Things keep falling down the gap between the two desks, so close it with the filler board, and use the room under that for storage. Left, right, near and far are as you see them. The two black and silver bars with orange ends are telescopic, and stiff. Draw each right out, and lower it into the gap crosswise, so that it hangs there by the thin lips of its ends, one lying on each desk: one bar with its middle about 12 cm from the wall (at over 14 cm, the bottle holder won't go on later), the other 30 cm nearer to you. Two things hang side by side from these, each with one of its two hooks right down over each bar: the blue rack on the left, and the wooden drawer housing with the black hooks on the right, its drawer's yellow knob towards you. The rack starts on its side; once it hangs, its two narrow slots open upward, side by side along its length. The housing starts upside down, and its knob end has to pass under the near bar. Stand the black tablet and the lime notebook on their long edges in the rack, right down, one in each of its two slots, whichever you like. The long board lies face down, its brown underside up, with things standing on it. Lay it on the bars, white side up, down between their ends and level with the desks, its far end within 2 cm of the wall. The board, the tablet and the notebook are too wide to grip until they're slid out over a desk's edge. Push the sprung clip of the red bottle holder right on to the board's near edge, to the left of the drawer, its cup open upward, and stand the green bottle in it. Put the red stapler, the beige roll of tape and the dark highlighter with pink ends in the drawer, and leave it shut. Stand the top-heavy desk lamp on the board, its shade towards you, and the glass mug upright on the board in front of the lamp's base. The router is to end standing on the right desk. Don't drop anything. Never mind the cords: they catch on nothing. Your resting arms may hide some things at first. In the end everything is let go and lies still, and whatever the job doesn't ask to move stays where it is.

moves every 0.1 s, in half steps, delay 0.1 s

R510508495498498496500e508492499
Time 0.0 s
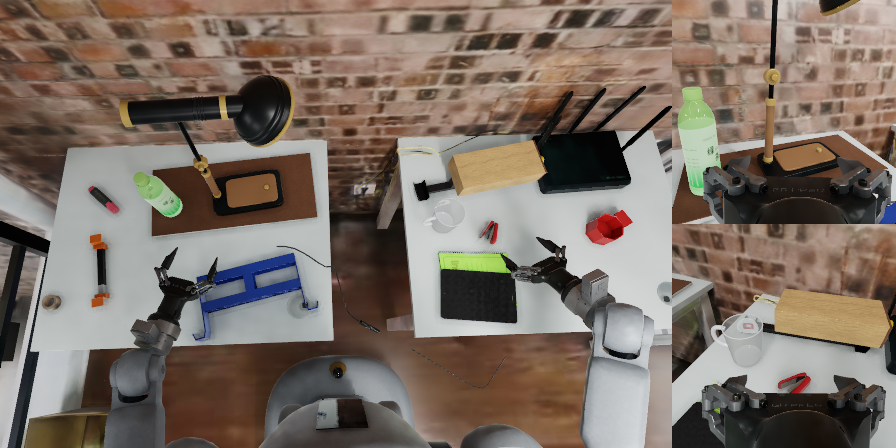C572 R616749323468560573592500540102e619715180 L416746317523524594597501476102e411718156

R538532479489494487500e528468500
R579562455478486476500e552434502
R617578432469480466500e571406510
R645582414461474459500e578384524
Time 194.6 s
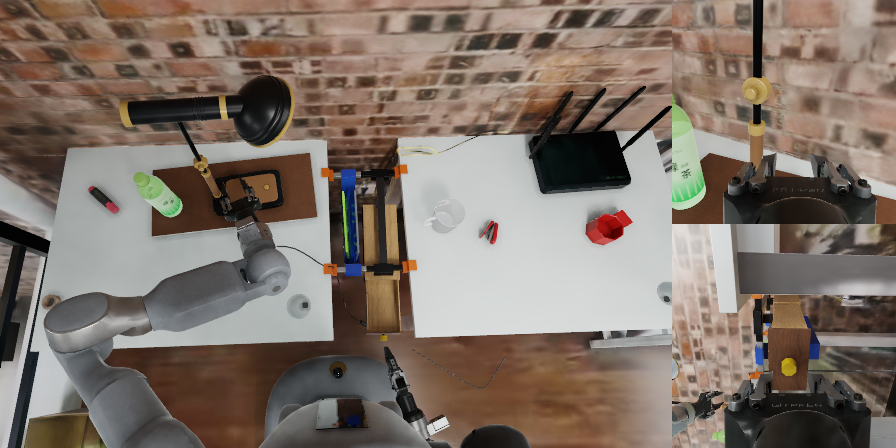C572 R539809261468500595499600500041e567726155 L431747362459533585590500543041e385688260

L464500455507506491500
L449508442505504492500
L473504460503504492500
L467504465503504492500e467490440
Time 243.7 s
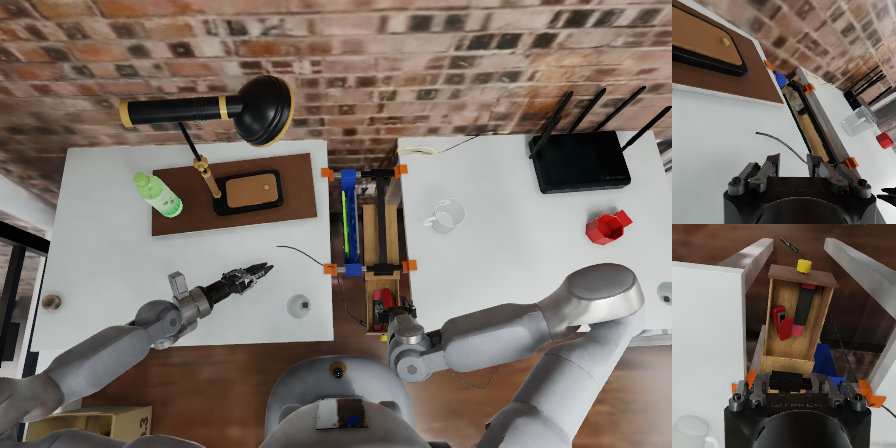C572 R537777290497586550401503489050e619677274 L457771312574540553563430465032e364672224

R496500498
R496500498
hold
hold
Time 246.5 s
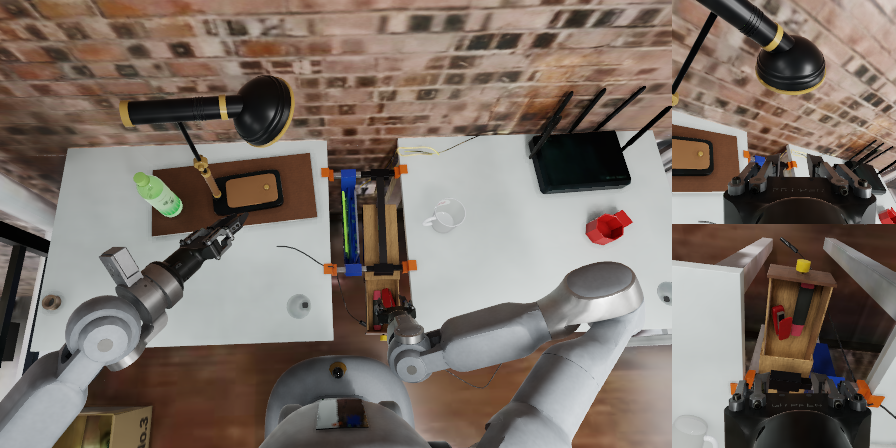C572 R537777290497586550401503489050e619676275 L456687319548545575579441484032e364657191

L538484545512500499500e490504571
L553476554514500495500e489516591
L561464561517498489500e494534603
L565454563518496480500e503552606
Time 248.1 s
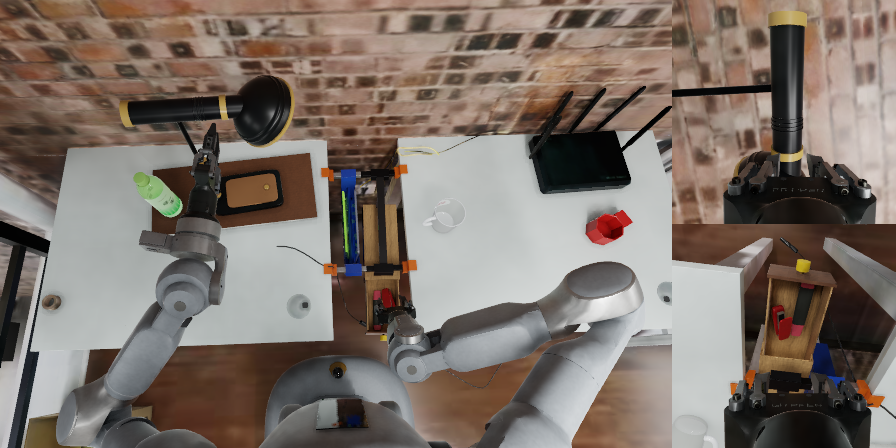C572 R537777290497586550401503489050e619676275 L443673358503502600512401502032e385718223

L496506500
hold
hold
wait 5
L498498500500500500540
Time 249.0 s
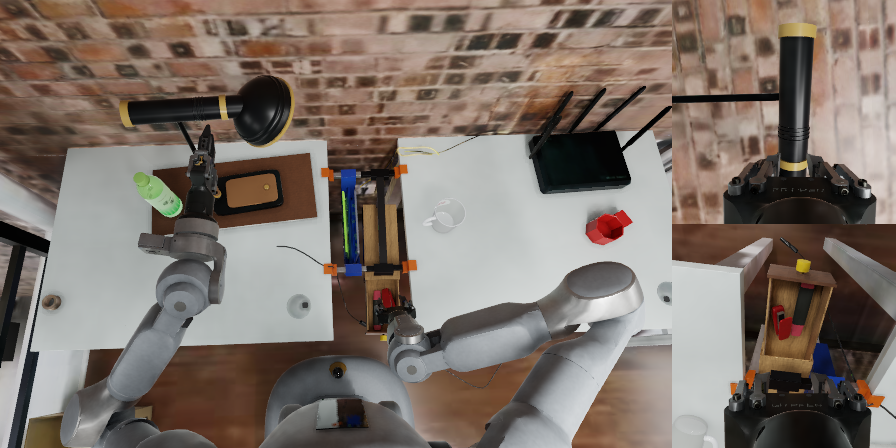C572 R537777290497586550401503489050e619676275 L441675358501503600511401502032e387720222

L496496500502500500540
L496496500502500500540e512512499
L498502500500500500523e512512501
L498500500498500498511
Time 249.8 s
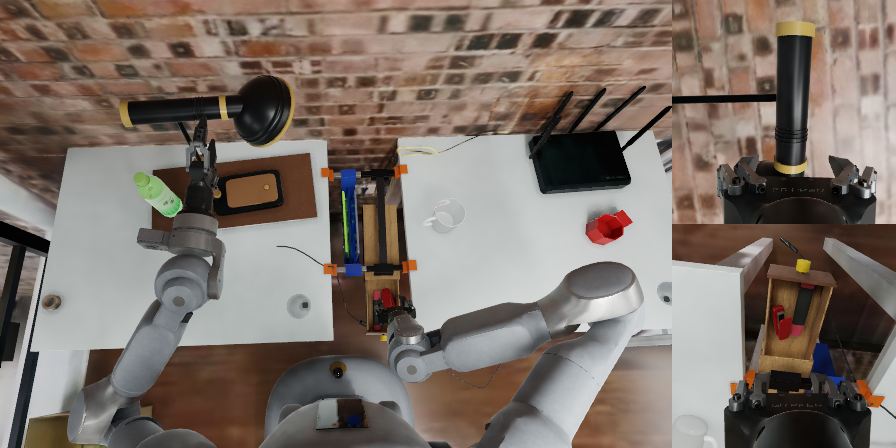C572 R537777290497586550401503489050e619676275 L441674361502502600510401502084e389721225

L499504538e525514530
L501502536e526514528
L499504534
L498502528
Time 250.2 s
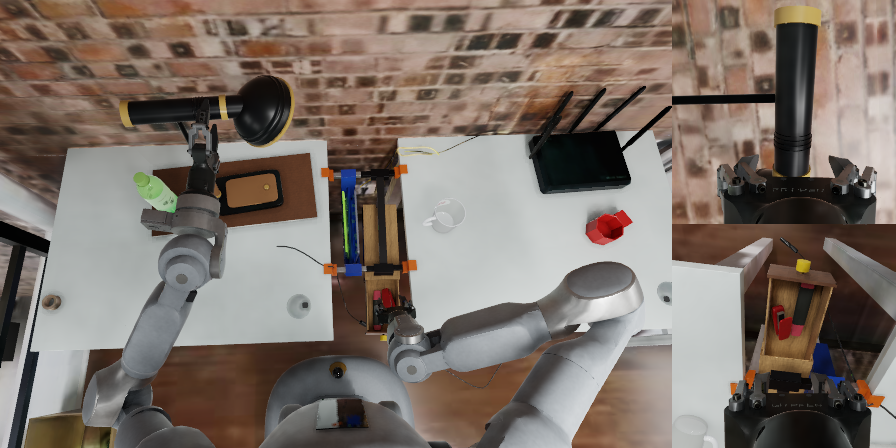C572 R537777290497586550401503489050e619676275 L441674369501502600510401502084e393723231

L500502522
L501502512
L501502510
L503500514
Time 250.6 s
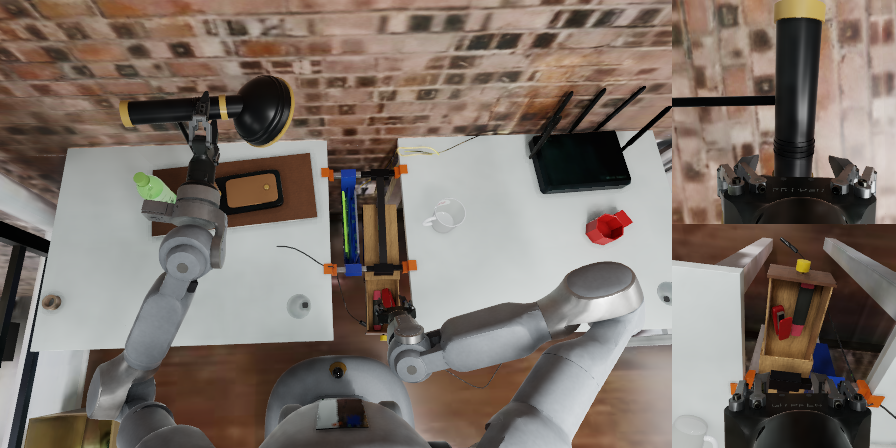C572 R537777290497586550401503489050e619676275 L440674373501502600510401502084e394723234

L503500516
L501500516
L501502512
L500502506500500500460
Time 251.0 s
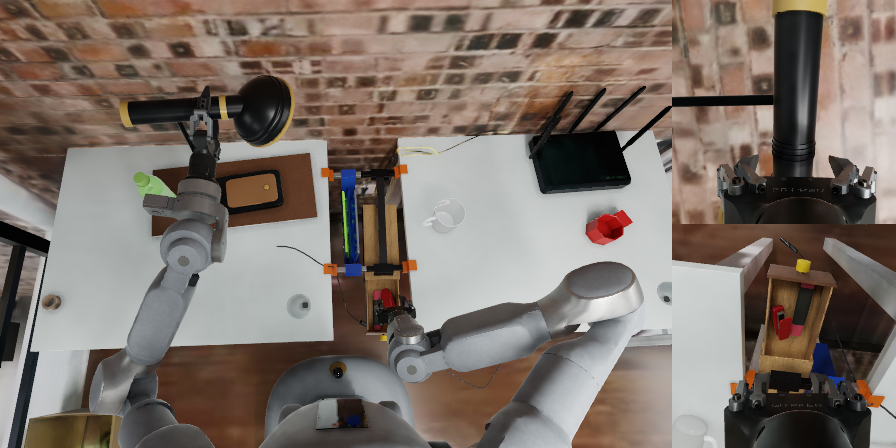C572 R537777290497586550401503489050e619676275 L440674376501502600510401502084e395723236

L502500502500500500460
L504500502500500500460
L504502500500500500460
L502500500500500500460
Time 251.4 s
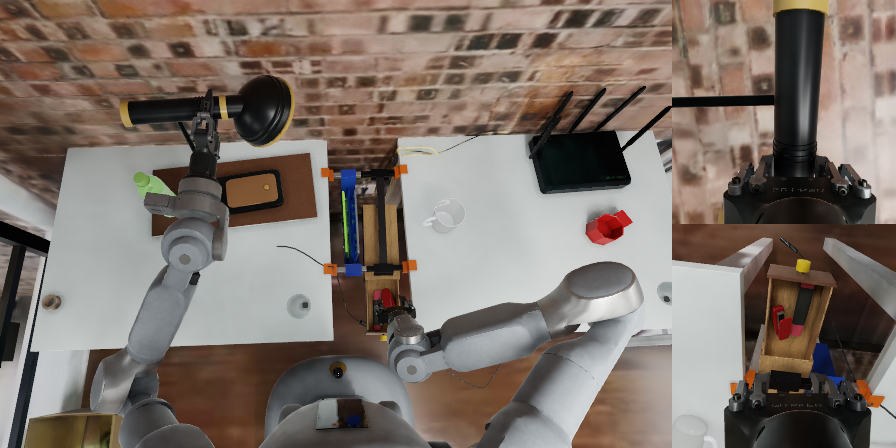C572 R537777290497586550401503489050e619676275 L440675377501502600511401502043e395723237

L502500500500500500460
L502500500500500500460
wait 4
L500488500
L500476500
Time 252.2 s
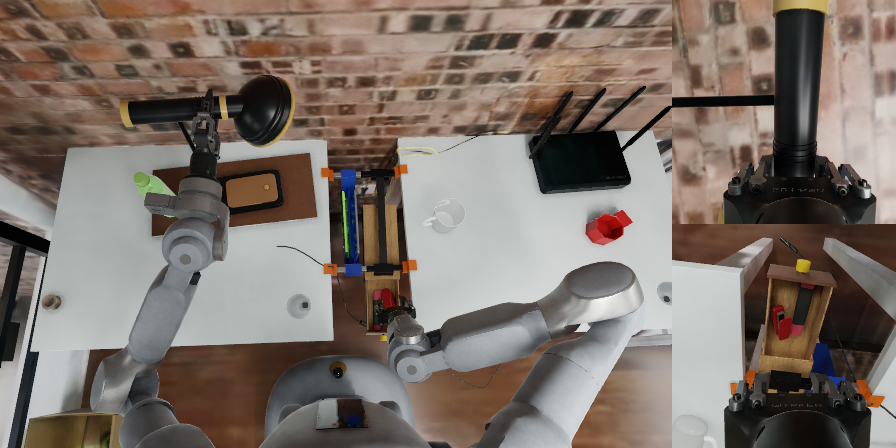C572 R537777290497586550401503489050e619676275 L440675377501503600511401503044e395723238

L500454500
L498432498
L494434497508500501490
L494450495510498501490
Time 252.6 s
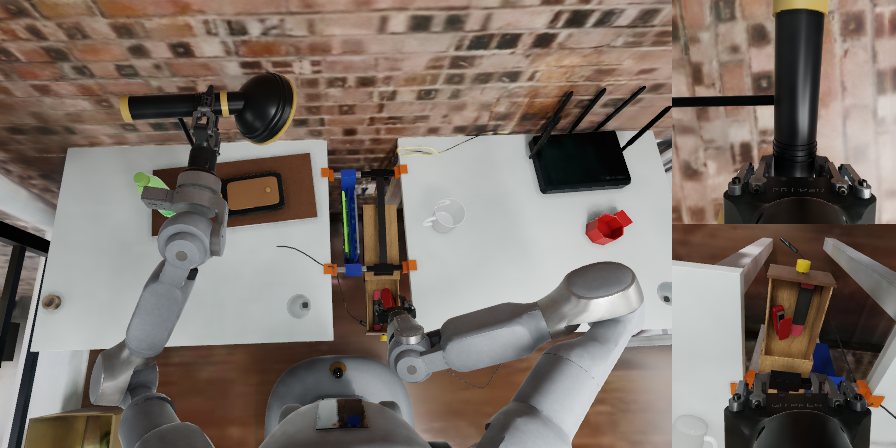C572 R537777290497586550401503489050e619676275 L441671377501506600510401506043e395721241

L496468496506498500490
L496468496506500500490
L496464496508500499490
L492466497508498501490
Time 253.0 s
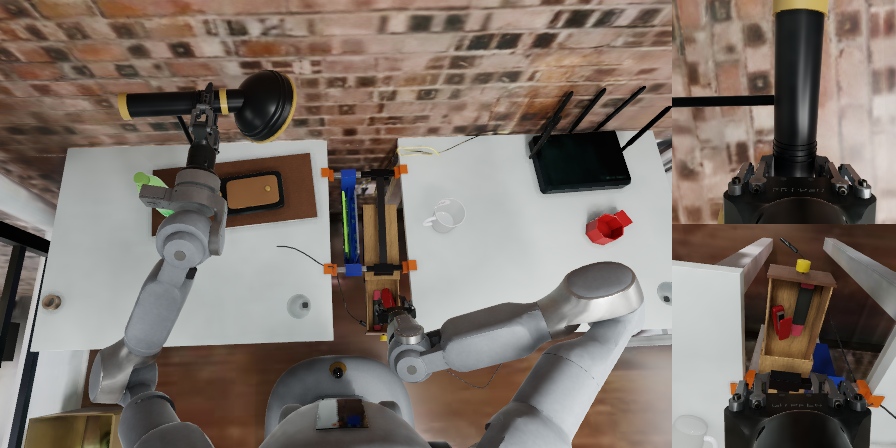C572 R537777290497586550401503489050e619676275 L442670377502506600510401506043e395720242

L494474497506498502490
L498484496
L498492498
L498496500
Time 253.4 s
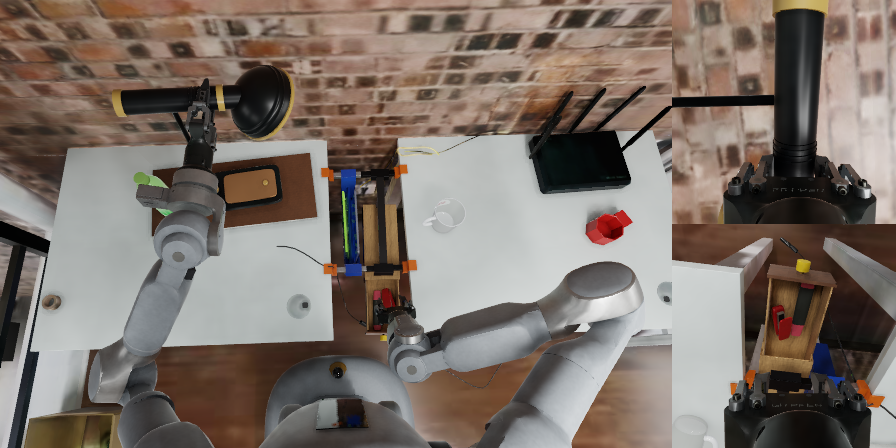C572 R537777290497586550401503489050e619676275 L441667377501503600511401503043e395720242

hold
hold
L482462475500496500490
L466424451500492500490
L461392439504492500490
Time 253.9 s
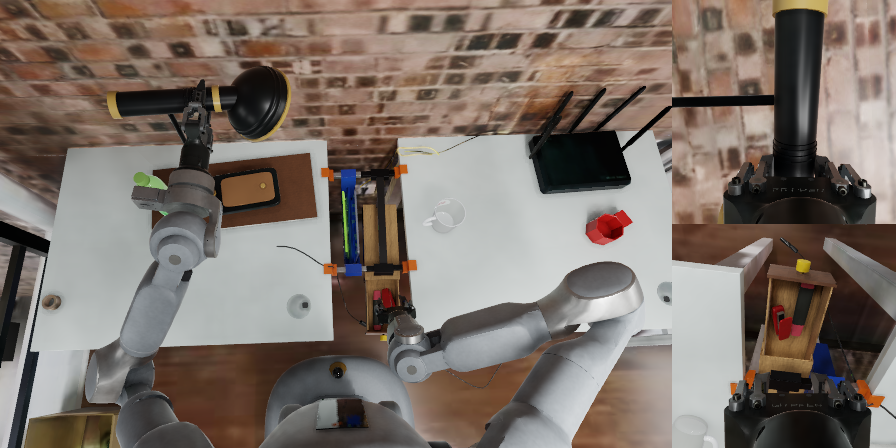C572 R537777290497586550401503489050e619676275 L438663374499505600511401505043e393718243

L467394436504494500490
L463408439502492500490
L459408439502490500490
L455410437502490500490e476452520
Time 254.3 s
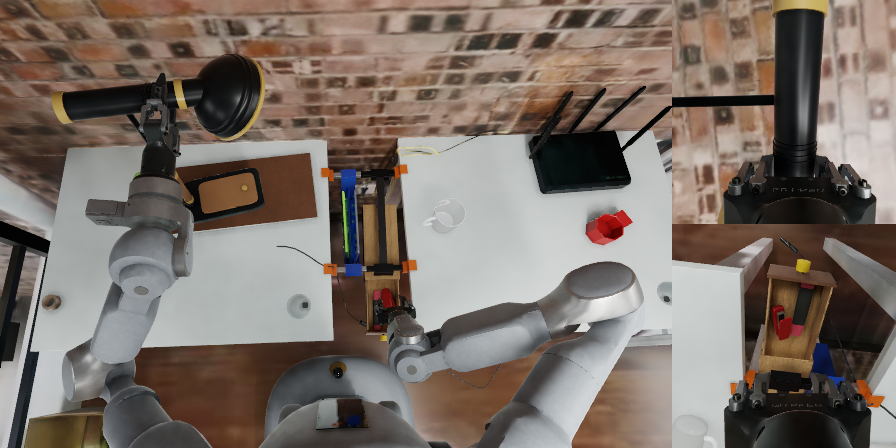C572 R537777290497586550401503489050e619676275 L429641360491503600510401504043e386707246

L451416436500490500490e471448510
L440428433500490500490
L430434431502488500490
L433458443500488500490
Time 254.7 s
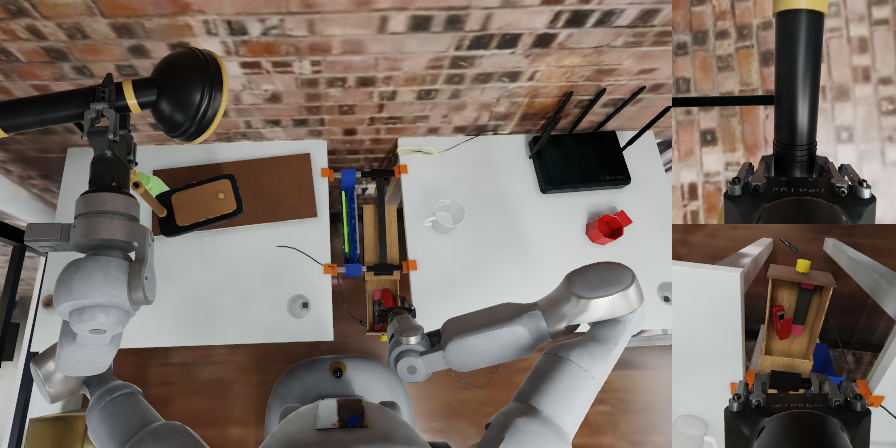C572 R537777290497586550401503489050e619676275 L419627348485503599509401504043e381698247

L440478453500488500490e453460442
L442490459498490500490e452464428
L460496475498492502490
L458508477500492500490
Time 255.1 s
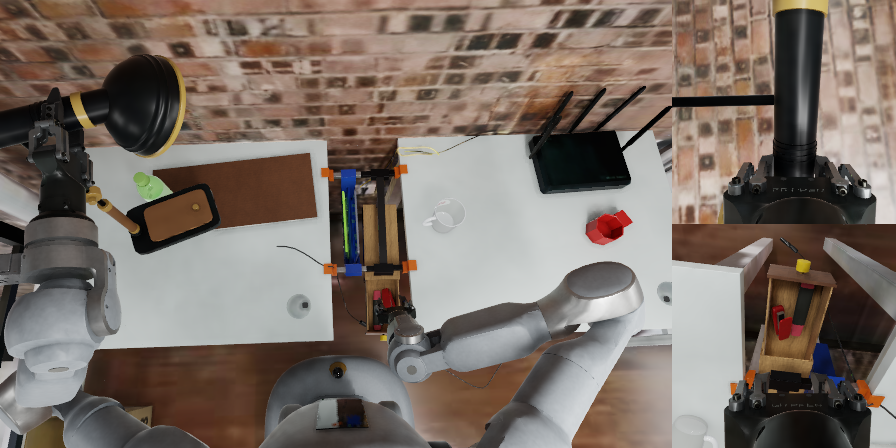C572 R537777290497586550401503489050e619676275 L407621337478502598509401504043e373692237

L446524472498492500490e489518441
L435524467498490500490e491522437
L454514478498492500490
L459526485498494500490
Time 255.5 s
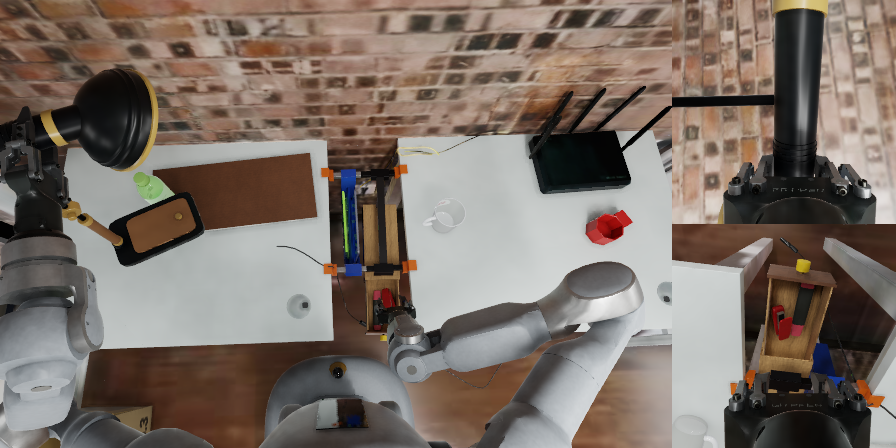C572 R537777290497586550401503489050e619676275 L398623331473502596509401505043e372696228

L449542484498492500490
L438552481498490498490e520554448
L461534487498494498490e502522446
L459536491496492500490
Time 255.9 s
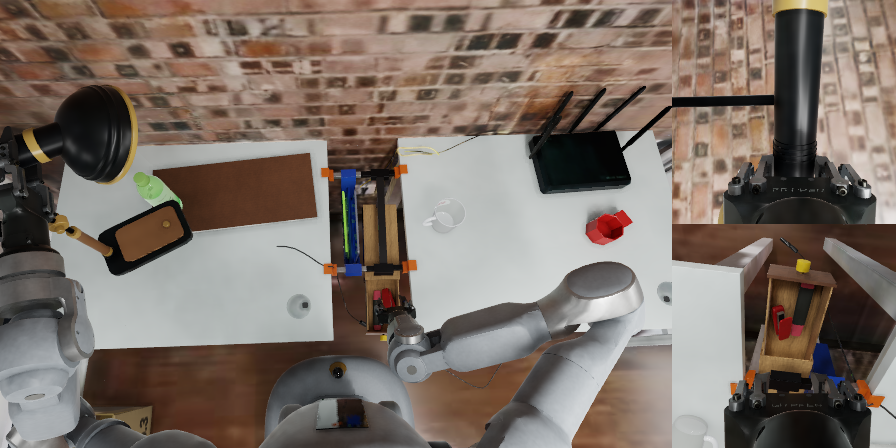C572 R537777290497586550401503489050e619676275 L388630328468502595508400505043e376706222

L449544494498490500490
L439554495498488500490
L460538497498492500490e511522459
L458536503498492498490e503508458
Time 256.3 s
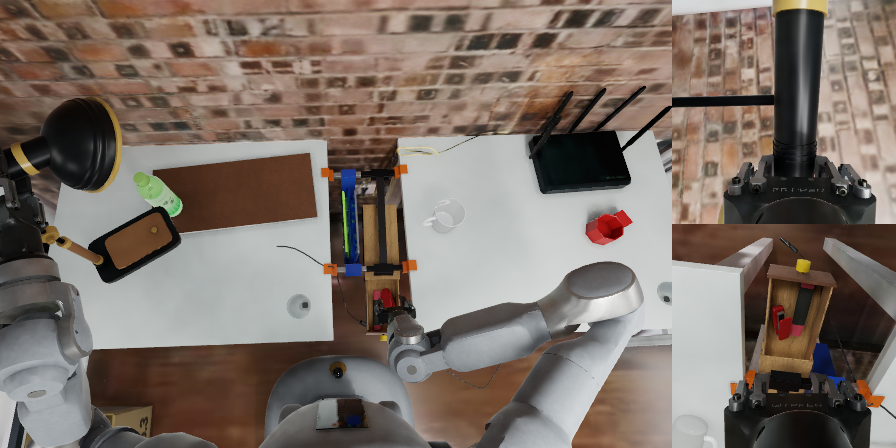C572 R537777290497586550401503489050e619676275 L378638326461502592508401506043e380714215

L447544508498488500490
L435556511496484498490
L459542511496490498490
L461540517496490498490
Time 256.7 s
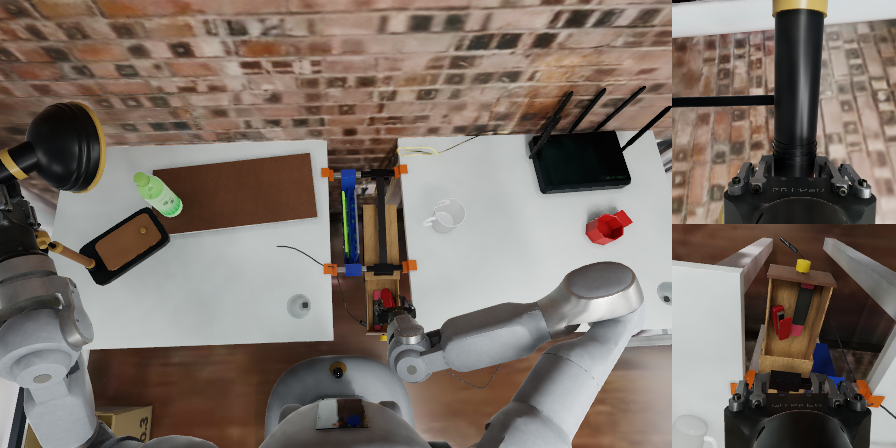C572 R537777290497586550401503489050e619676275 L369643327454502589508401506043e382716209

L450544522498486500490
L438556525496482498490
L461546519496490498490
L464540525496490498490
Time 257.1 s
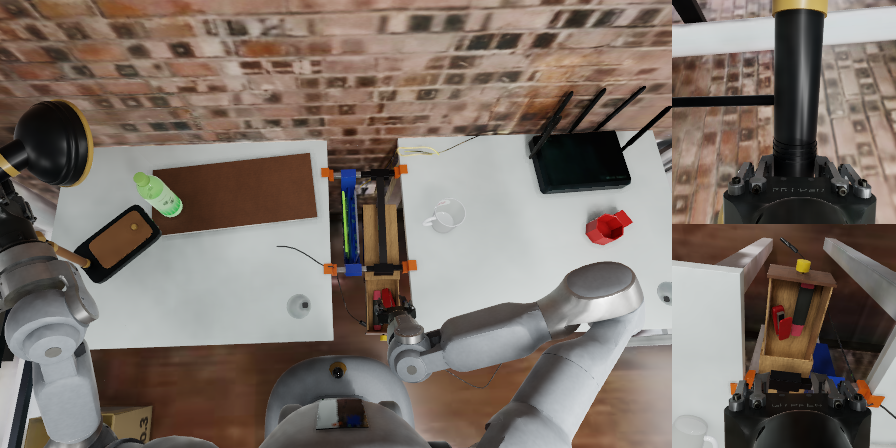C572 R537777290497586550401503489050e619676275 L359650330446502584507400507043e383717208

L453540534498484500490
L443546539496480500490
L462532527496488500490
L464528531498488500490e517518541
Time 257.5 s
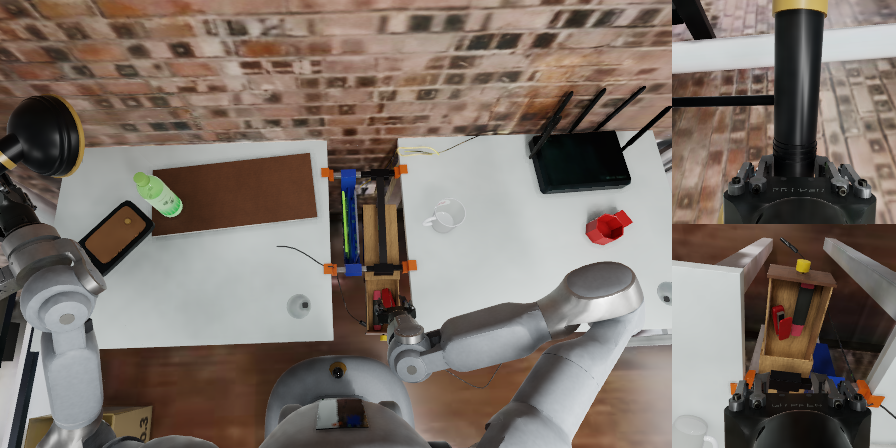C572 R537777290497586550401503489050e619676275 L351657336437503578506401508043e383717210

L455528538500482500490e527526558
L450542546498482498490
L467536533496488498490
L465530533496486500490e532522552
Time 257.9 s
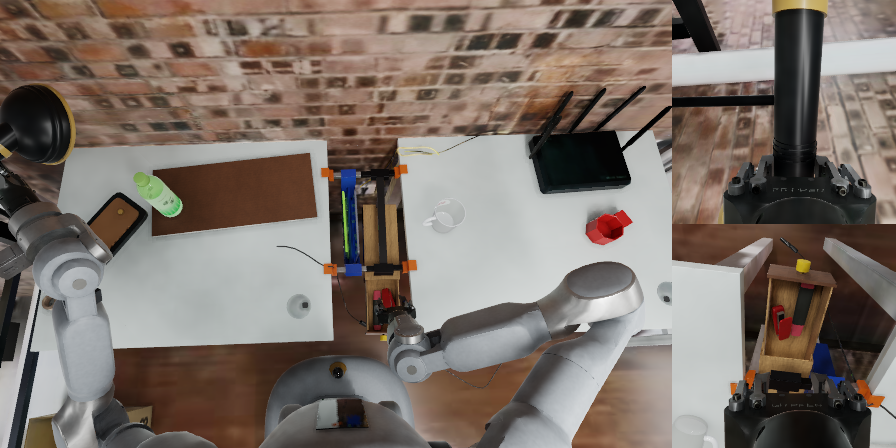C572 R537777290497586550401503489050e619676275 L342662343429503570505400509043e386720220

L459528541498482500490e546528572
L456540550498482498490
L469534539496488498490
L472524530496490500490e542518549
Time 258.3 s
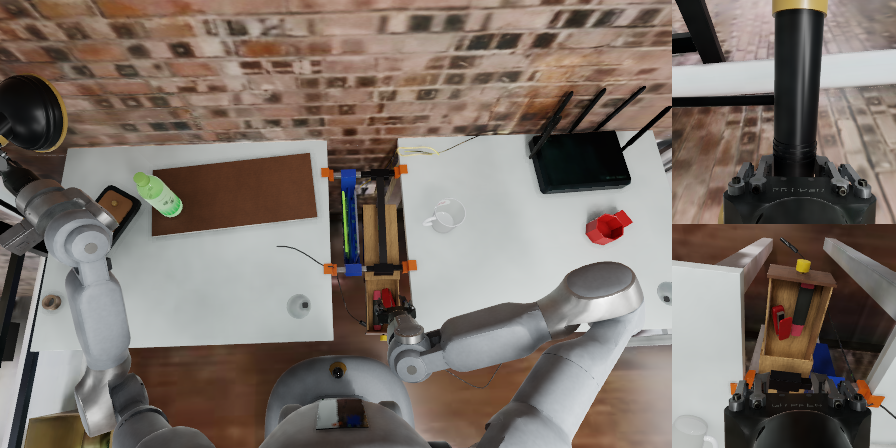C572 R537777290497586550401503489050e619676275 L334668351421503561503401510043e393723232

L474518526498490500490e555524554
L478522526500492498490
L482518522498492500490
L487512517498494502490e533508531
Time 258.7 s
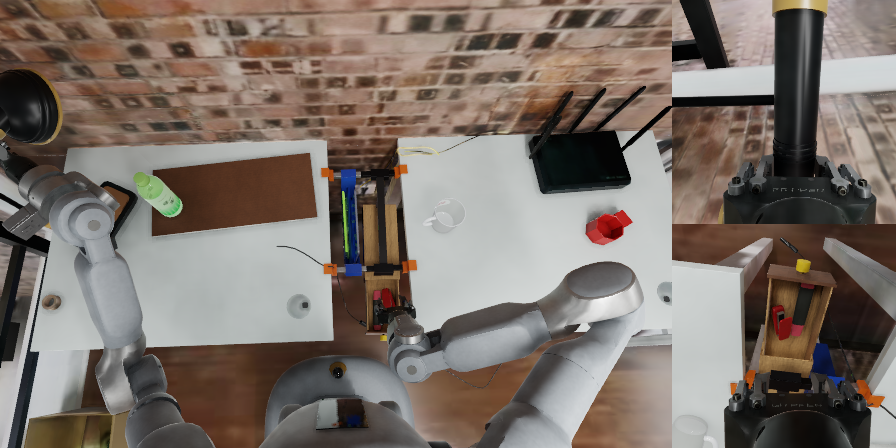C572 R537777290497586550401503489050e619676275 L329670355417504556502400510043e400725240

L491512517498496502490e539512533
L491512515
L491508513498496500490
L491506511e524502526
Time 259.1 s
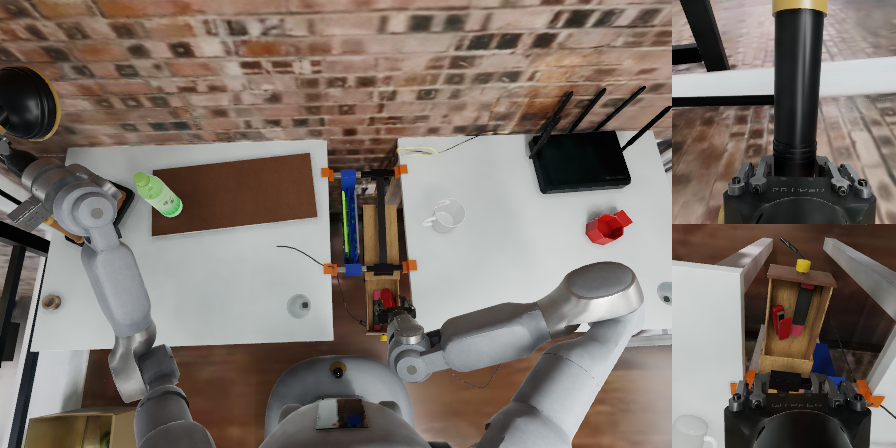C572 R537777290497586550401503489050e619676275 L327672358415503553502401510043e405726245

L495508514498496500490e532504527
L497508510
L500502506
L504498504
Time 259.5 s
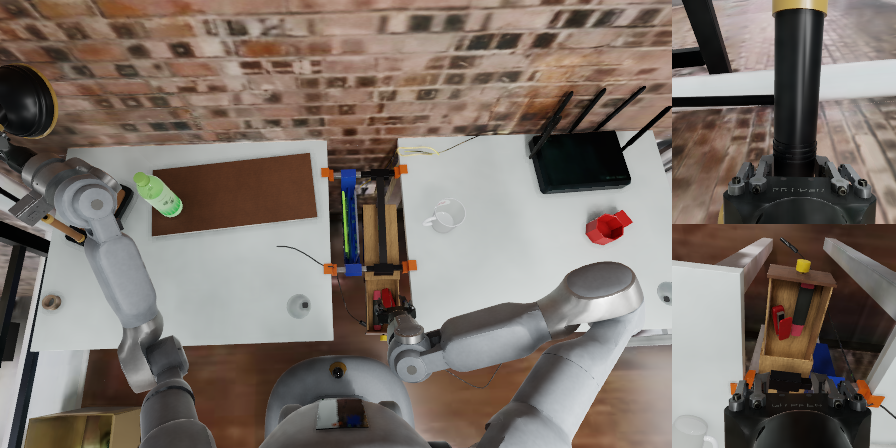C572 R537777290497586550401503489050e619676275 L325673359414504551501401511043e409726249

L504498504
L504498504
L502500504
hold
hold
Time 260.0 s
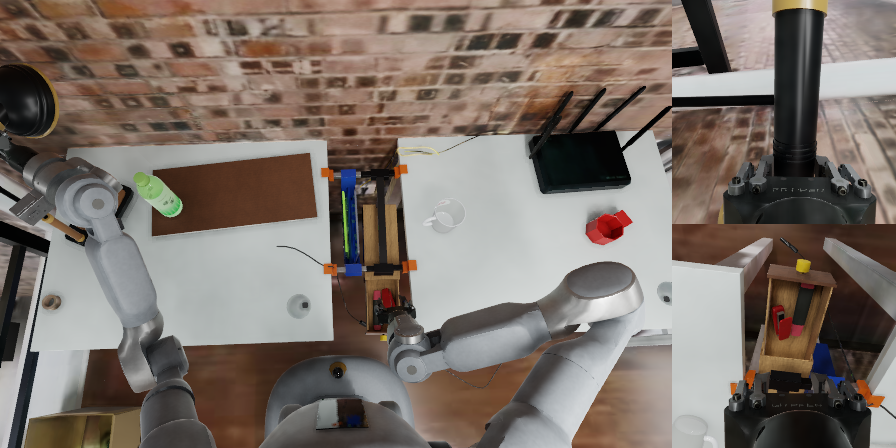C572 R537777290497586550401503489050e619676275 L325673359414504551502401511043e409726249

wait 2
L500496498
L498494498
L498502498
L500512498e525512506
L500514500e531514508
L502518500
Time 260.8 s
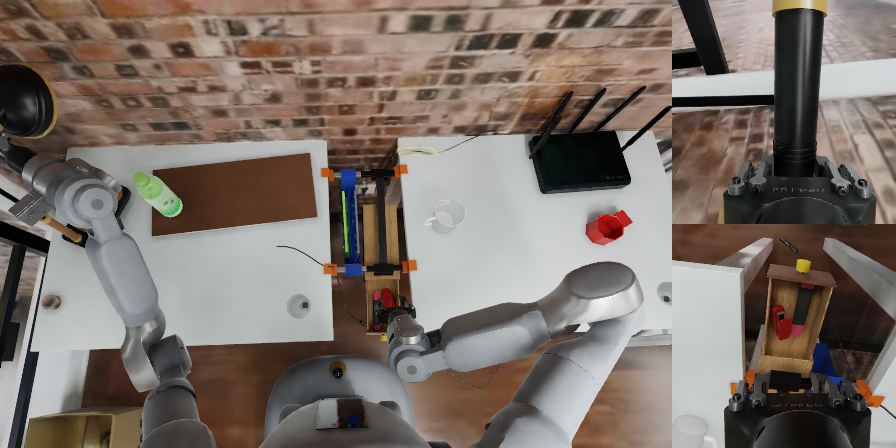C572 R537777290497586550401503489050e619676275 L325673359414503551503401511043e410727250

L500514500
L500516500
L500520500
L500522500e522512502
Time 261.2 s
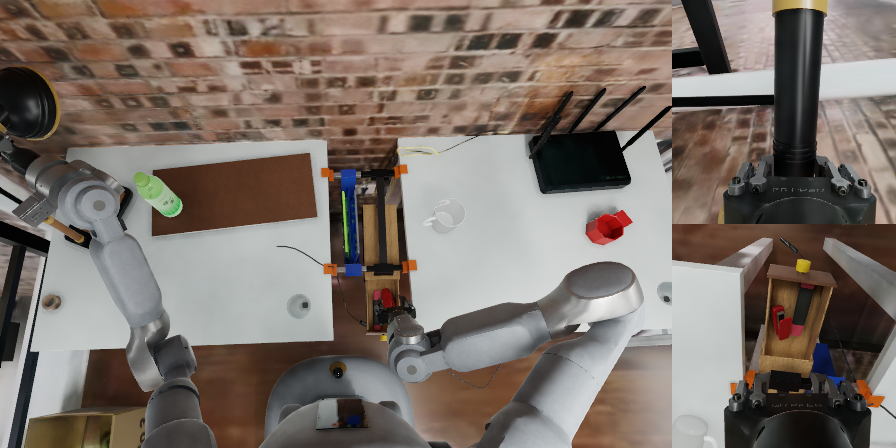C572 R537777290497586550401503489050e619676275 L325675359414503551503401511043e413728250

L500518500e525510506
L502512502
hold
hold
